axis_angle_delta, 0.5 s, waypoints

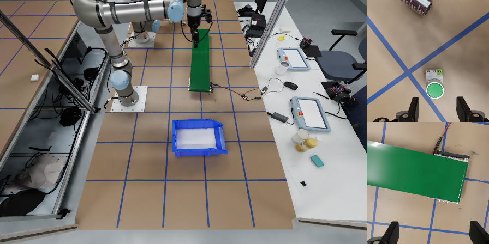R 488 -199 358, 7 -3 -100, 14 -99 4, 87. L 266 686 105, 0 0 -100, -57 -82 0, 50. Camera 428 -1110 986, -1 48 -88, 100 0 -1

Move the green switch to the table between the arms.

left position: 0.5 0.2 -6.8; rotation: 0.12 -0.06 0.99 1.2; gripper: 6.2
